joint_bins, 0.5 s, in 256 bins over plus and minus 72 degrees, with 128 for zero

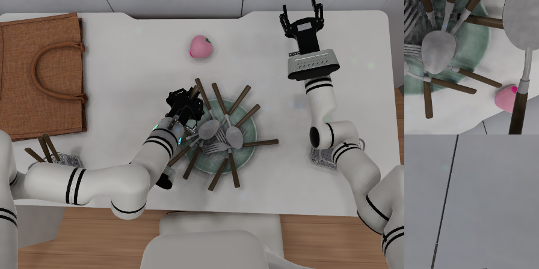R joints 40 116 -124 -22 59 -43 -18, 600 -203 180, 99 12 -5, 13 -96 24, 62. L joints -50 -93 160 114 3 -75 103, 393 56 167, 72 -26 -64, 50 84 22, 14. Camera 158 -9 889, 18 6 -98, -1 -100 -6

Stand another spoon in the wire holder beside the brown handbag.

128 128 128 128 128 128 128 255 158 132 132 138 169 125 120 45
